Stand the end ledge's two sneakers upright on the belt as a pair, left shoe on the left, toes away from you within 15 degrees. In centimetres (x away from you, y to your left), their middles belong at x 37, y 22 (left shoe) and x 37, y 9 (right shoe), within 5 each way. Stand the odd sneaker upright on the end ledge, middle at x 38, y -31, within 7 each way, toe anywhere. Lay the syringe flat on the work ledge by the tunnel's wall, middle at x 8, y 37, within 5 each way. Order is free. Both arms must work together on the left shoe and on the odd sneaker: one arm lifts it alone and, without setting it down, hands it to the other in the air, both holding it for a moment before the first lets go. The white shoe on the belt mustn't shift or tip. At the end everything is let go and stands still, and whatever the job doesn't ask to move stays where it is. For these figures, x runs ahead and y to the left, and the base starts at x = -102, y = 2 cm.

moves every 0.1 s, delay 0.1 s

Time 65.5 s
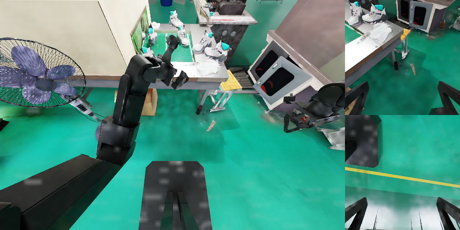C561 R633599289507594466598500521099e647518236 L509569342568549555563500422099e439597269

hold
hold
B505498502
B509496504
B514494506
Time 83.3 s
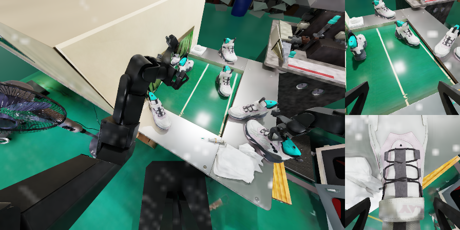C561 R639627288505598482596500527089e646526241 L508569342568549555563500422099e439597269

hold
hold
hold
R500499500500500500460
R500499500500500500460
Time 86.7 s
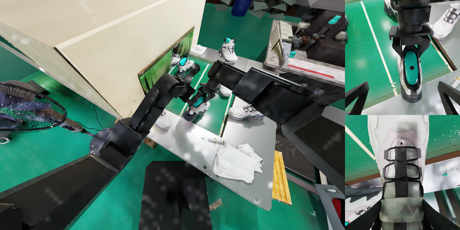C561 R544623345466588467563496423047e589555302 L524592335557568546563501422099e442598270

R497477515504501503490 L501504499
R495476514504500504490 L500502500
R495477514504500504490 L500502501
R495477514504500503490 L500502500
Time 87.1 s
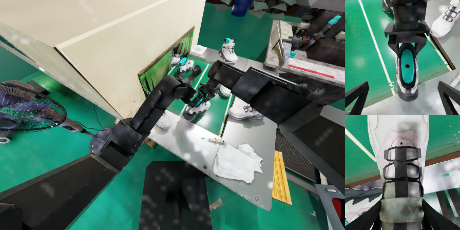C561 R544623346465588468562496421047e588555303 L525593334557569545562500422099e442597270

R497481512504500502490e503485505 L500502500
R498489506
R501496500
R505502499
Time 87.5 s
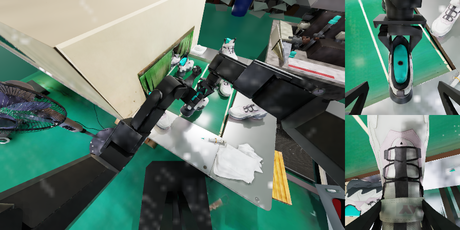C561 R542617349462588471562501422047e588551304 L525593334557569545562500422099e442597270

R501501498
R501501498
R502500499
R502500499
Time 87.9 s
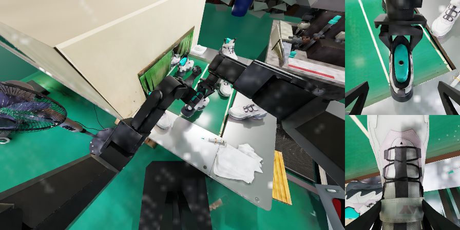C561 R542617349463588471562500422047e588551304 L525593334557569545562500422099e442597270

hold
hold
R498499499
hold
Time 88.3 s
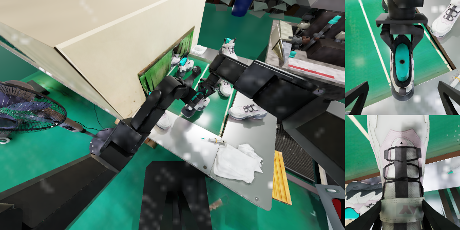C561 R543618349463588471562500422047e588551304 L525594334557569545563500422099e442597270

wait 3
L503507505501500500481
L507516509502500499481
L512528514501500501490
L517534517500500501500
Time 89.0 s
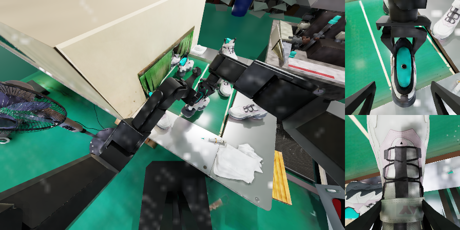C561 R543617349463588471562500422047e588551304 L527597337558566547563501422079e443597270

L520532516
L523522514
L521511509
L515507506
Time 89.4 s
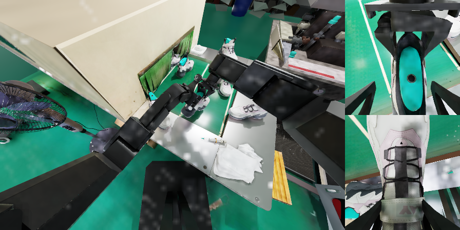C561 R543617349463588471562500422047e588551304 L532609343557567548563502423079e446597272

L510502502
L508497501
L508493500
L508492499
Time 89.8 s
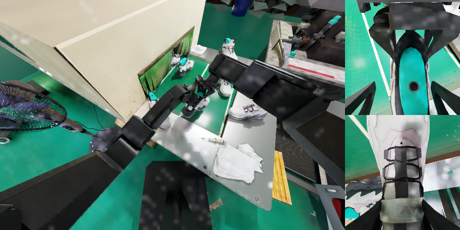C561 R543617349463588471562500422047e588551304 L533612345556568547564501423079e447596273

L508493499
L508493499
L506494499
L503496500
L501498500
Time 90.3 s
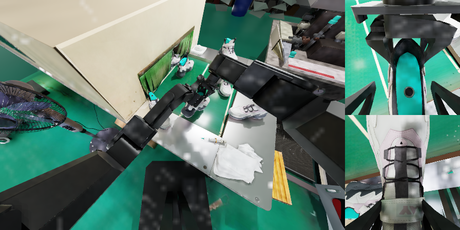C561 R543618349463588471562500422047e588551304 L535610344557567547563501422079e448596273

L501498500
hold
hold
L501498500
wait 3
L500499500500500500460
L500499500500500500460
L500499500500500500460
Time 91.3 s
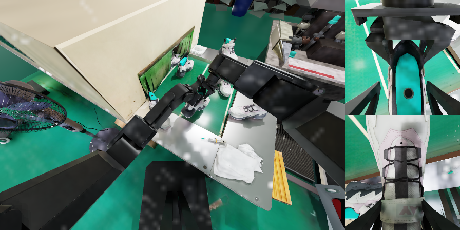C561 R543618349463588471562500422047e588551304 L535610344557567547563501422055e449596273

L499499500500500500470
L498499501500499500482
L498499501500499500483
L499500500500500500483
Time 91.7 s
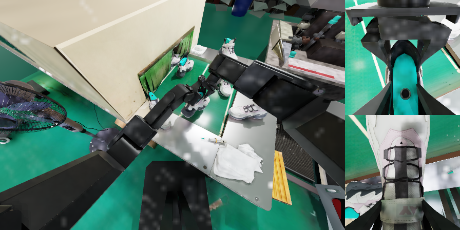C561 R543618349463588471562500422047e588551304 L536610344557567547562502422032e449596273

L498500500500500500483
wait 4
R501499501499500500540
R501498502500500500540
R503499503500501498538
R505501503500501498518e500489504 L503488502503500498490
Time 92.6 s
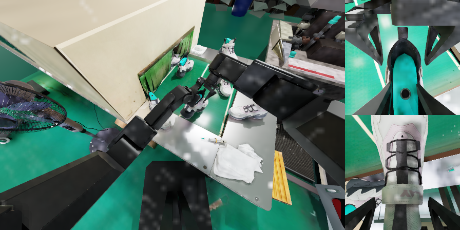C561 R542617349461587470562501422081e588550304 L534614343555570545563501422032e449597273

R510491506501500498505e503479506 L506482504504501497490
R522482512502500494500 L507482503503501497490e499494507
R530464518501502496500 L506485502502501498490
R536453521501502496500 L504490500
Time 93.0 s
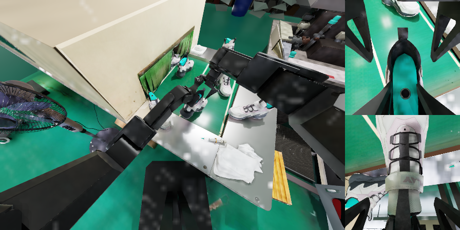C561 R541610350460586469564502423091e589543306 L535612344556569547563501422032e448596273

R541455522504498493500 L500497500
R544463520506495490500 L498502500
R547485511508489486500e510461499 L494501512499496500490
R547499505511484485500e515470495 L490501525499493500490
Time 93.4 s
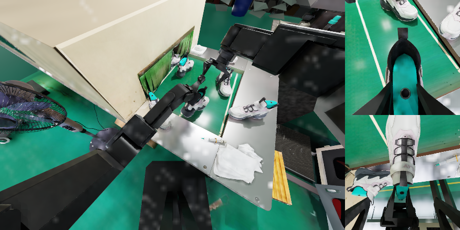C561 R552593357466589471570503429091e592527308 L535610344557567547562502422032e448595275

R548504501513481484500 L482499549499488500490
R545505499514479486500 L478496566500484500490
R541505498514479488500 L478493573500482500490
R540503498515479489500 L480495571499483500490e515467537
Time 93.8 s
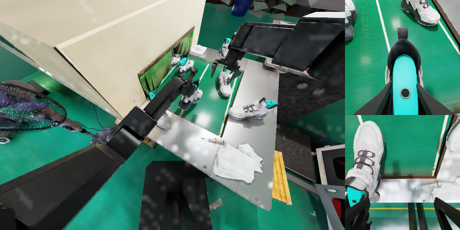C561 R567594359489598483588501452091e600520304 L528610363549567556575501434032e449590281

R540503498516479490500 L482504563498485500490e516466535
R540503498516479492500e534491476 L481511557498486501490
R540504497516480494500e535494472 L487525534498490501490
R542503498517480494500 L493534514497495501490
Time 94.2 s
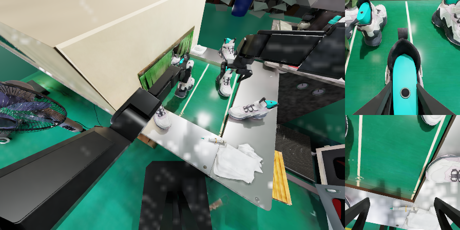C561 R580594360502600506598499482091e613517296 L520609387538565566587501450031e454580293

R541504495514479497500 L495537494496499502490
R541508491511478498500 L495534487495500503490
R543510490508477499500 L492525481495500503490
R544511488505477499500 L487521479495500504490
